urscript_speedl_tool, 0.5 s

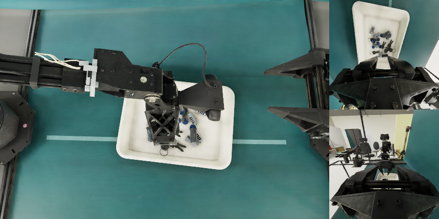R 183 480 180, -100 -6 3, 3 1 100, 61. L -4 662 182, 11 99 -1, 2 -1 -100, 34. Camera 797, -2 96 29, 100 2 0

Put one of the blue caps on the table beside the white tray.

speedl(in_tool([0.000, 0.000, 0.000, 0.00, 0.00, 0.00]), a=5) # right
rq_move(0) # right
speedl(in_tool([-0.004, 0.001, 0.100, 0.00, -0.19, 0.00]), a=5) # left
rq_move(118) # left
